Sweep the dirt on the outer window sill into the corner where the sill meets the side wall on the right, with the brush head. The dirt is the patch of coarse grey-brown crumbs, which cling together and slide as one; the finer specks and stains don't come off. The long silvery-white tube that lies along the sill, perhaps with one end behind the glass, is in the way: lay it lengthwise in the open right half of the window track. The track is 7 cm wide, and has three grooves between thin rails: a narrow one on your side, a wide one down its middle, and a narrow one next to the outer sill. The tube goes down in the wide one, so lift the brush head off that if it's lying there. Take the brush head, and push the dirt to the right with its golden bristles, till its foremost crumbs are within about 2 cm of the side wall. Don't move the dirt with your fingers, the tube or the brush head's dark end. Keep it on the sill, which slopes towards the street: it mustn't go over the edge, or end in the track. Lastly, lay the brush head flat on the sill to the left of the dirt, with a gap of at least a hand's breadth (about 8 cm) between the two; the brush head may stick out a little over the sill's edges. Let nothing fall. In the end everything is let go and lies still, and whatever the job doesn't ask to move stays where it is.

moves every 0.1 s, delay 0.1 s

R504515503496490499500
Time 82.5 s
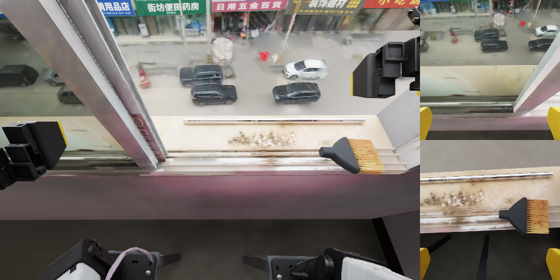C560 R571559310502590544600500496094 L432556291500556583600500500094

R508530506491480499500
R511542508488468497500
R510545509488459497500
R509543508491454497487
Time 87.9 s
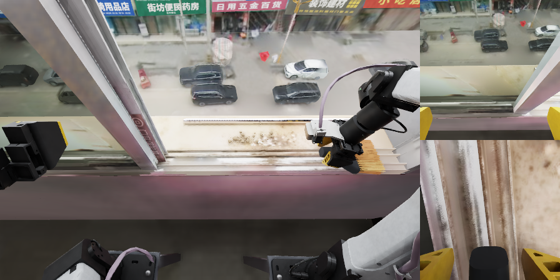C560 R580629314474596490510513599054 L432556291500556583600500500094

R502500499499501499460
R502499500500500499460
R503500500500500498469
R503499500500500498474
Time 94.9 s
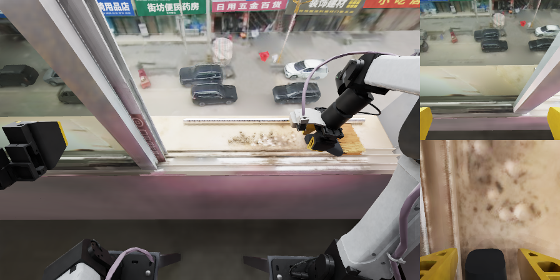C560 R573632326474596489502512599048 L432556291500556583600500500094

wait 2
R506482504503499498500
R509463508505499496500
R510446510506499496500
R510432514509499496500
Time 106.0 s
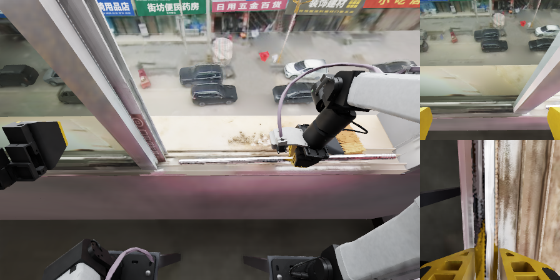C560 R557627308480597486500514599017 L432556291500556583600500500094

R500508504503502506490
R500504504502501505490
R500500505503501504490
R501497504503500501490
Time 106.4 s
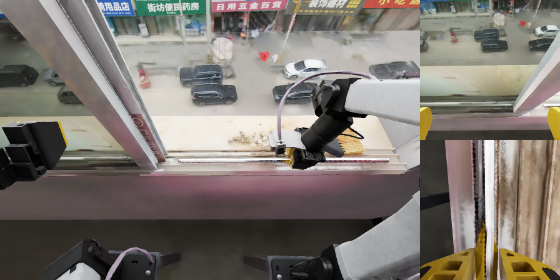C560 R556631308477597488501513599017 L432556291500556583600500500094

R502498502502500500490
R502498502
R503497502
R503497503
R502497503
R502497503
R502497503
R502497503
R502497503
R502497503
R502497502
R501497502
R501497502
R500497502
R500497502501500500515
R500497502501500500515
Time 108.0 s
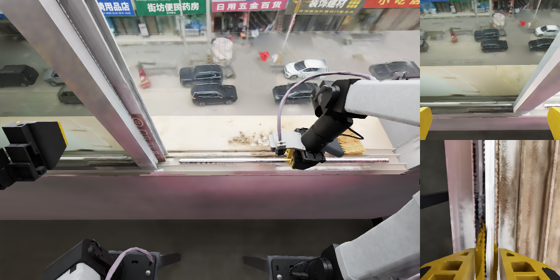C560 R557631308478597488500512599018 L432556291500556583600500500094

R500497503501500500512
R501497503
R501497503
R501497503
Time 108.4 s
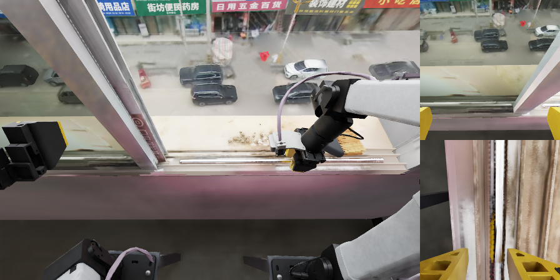C560 R557631308478597488500512599030 L432556291500556583600500500094

R502479509505501501500
R503461514508501501500
R506445516509501502500
R509435521511501502500
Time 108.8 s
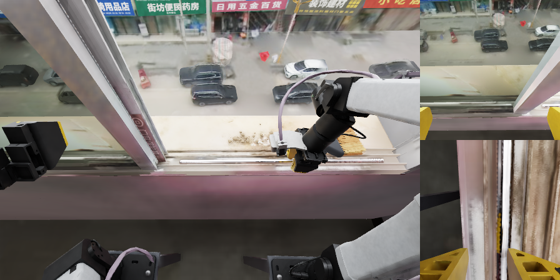C560 R557628307477596486500514599030 L432557291500556583600500500094

R519450528508501504508
R528470534505500507508
R535486538503500508511
R536496536502499509507
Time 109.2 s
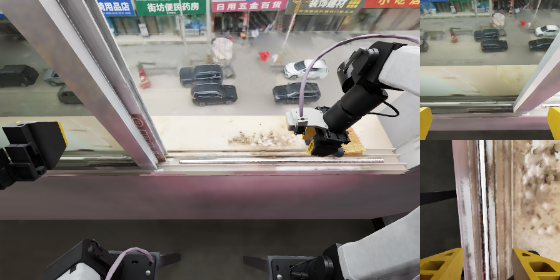C560 R566615316473596489504512599042 L432556291500556583600500500094

R535495536503499510510
R535493537505499510507
R523500530505498508505
R510508520505498506500
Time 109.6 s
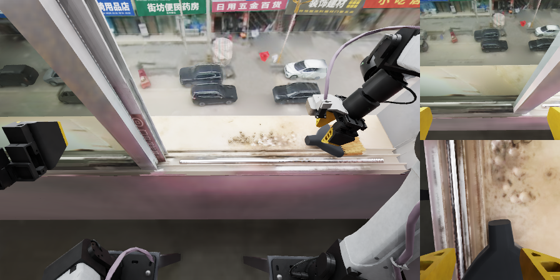C560 R577617324465593488505514599052 L432556291500556583600500500094

R501505511504498504500
R500499510504498503500
R499495508504498502500
R500495508504499501500
